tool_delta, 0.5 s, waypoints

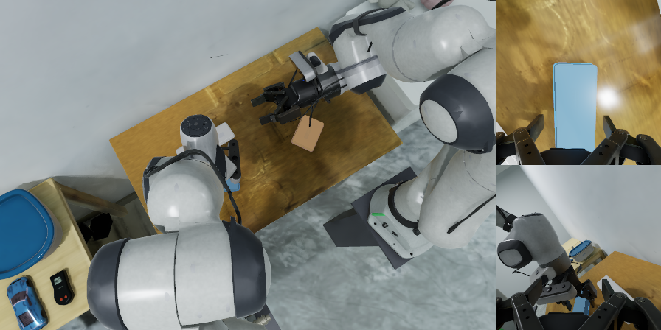R 21 890 354, -93 12 -36, -23 56 80, 87. L -109 1086 198, 1 98 -21, 10 -21 -97, 88. Camera 1103, 0 97 23, 100 0 0

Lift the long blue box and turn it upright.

R500500500 L499500497500500501500
